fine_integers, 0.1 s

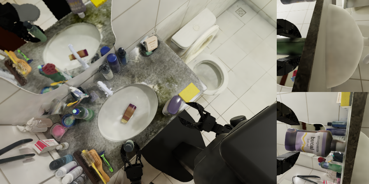R 157 -73 133, 90 37 21, -35 93 -11, 71. L 206 237 61, 87 -48 7, 48 88 -1, 45. Camera 252 142 912, 15 -14 -98, -65 -76 0
15748,-7337,13316,-3384,13152,2309,7082,20614,23715,6068,3680,14644,-4150,4495

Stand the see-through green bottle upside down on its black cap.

16822,-10673,13913,-5441,12671,596,6461,20781,22835,9757,2544,14339,-3987,0
